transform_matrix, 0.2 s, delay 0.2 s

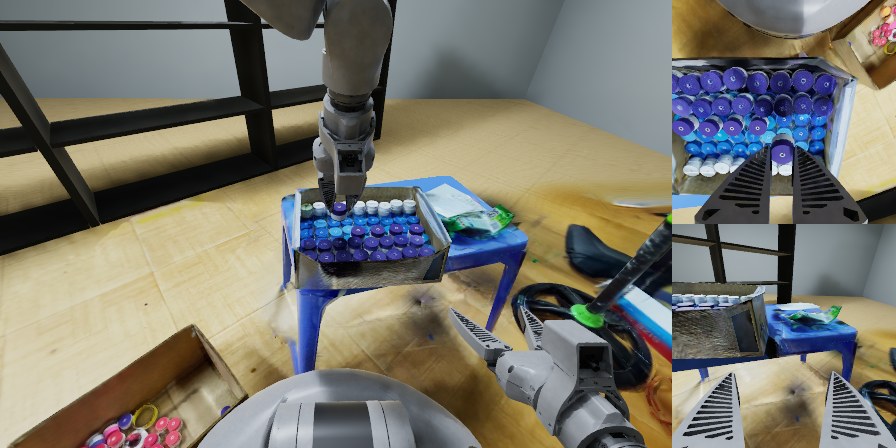R 334 -275 535, 93 -4 -37, -2 -100 4, 118. L 518 -2 654, 34 2 -94, -4 100 0, 28. Base. Camera 42 22 970, 79 -3 -61, -2 -100 2
right matrix: 0.374 -0.024 0.927 0.334 0.027 -0.999 -0.037 -0.275 0.927 0.039 -0.373 0.535; gripper: 0.118
left matrix: -0.940 -0.043 0.340 0.518 -0.040 0.999 0.015 -0.002 -0.340 0.001 -0.940 0.654; gripper: 0.028
base: 0.000 0.000 0.000

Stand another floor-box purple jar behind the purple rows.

left matrix: -0.938 -0.054 0.342 0.520 -0.052 0.999 0.014 -0.002 -0.342 -0.005 -0.940 0.648; gripper: 0.000
